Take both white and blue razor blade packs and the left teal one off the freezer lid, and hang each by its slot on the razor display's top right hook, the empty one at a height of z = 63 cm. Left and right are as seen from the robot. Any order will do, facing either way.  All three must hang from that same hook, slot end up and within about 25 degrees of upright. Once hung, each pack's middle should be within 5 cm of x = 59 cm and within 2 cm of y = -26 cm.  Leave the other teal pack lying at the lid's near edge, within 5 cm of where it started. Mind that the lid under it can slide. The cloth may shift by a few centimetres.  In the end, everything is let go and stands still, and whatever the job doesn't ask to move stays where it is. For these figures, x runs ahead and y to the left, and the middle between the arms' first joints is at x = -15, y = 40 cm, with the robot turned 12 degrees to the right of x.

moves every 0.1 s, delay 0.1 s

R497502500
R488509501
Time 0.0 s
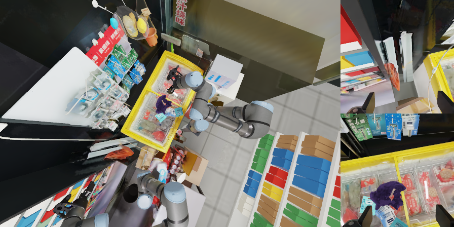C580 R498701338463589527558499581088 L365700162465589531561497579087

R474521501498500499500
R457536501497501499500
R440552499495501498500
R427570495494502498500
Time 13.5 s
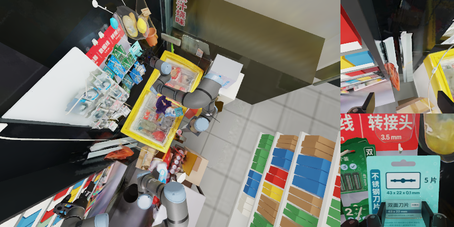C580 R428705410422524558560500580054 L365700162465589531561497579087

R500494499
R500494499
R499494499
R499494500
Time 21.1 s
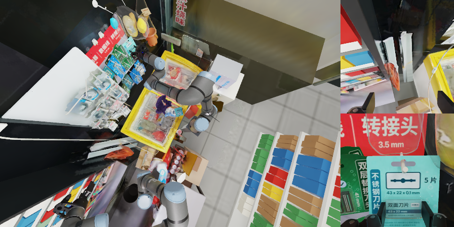C580 R416703417422523558560500580054 L365700162465589531561497579087

hold
hold
hold
R500501500500500499517
R500501500500500500517
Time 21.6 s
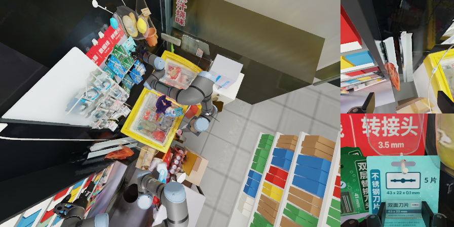C580 R416703418422523558560500580054 L365700162465589531561497579087

R500501500500500500517
R500501500501500500517
R500500500501500500515
hold
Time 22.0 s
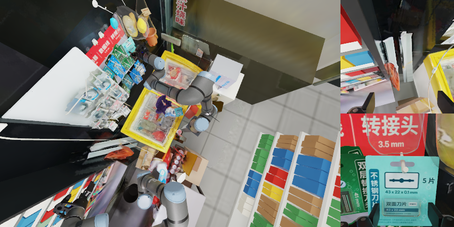C580 R416703418422523558560500580070 L365700162465589531561497579087

hold
hold
hold
hold
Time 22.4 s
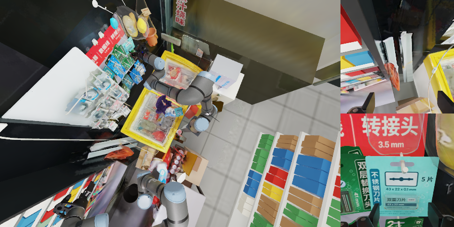C580 R416703418422523558560500580070 L365700162465589531561497579087

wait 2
R502501498498500501500
R508501494495501504500
R516502487489503508500
R527501480484505513500
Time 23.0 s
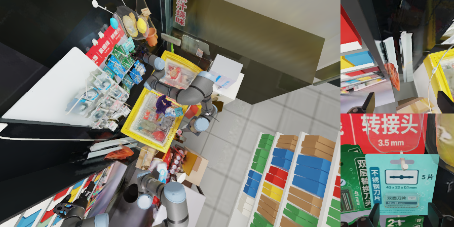C580 R416704417422523558560501580070 L365700162465589531561497579087

R537502472478507517500
R545504466474508521500
R551505461470509524500
R554506459469509525500
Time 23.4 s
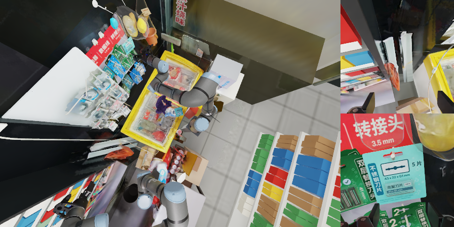C580 R424705411422524558562522575070 L365700162465589531561497579087

R554507459469509525500
R551508461472509523500
R544507466476507520500
R534505474482506515500
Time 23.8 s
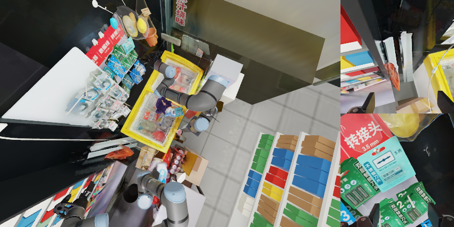C580 R437707402422523558560552561070 L365700162465589531561497579087

R523503483488504510500
R514501490493502506500
R508499495496501503500
R504498497
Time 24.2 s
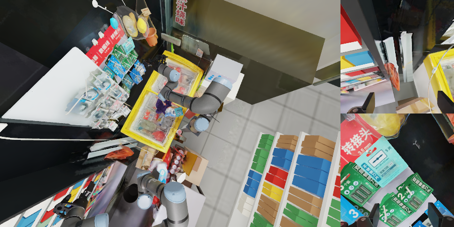C580 R443708397422523558557564551070 L365700162465589531561497579087

R502498499
R501498499
hold
hold
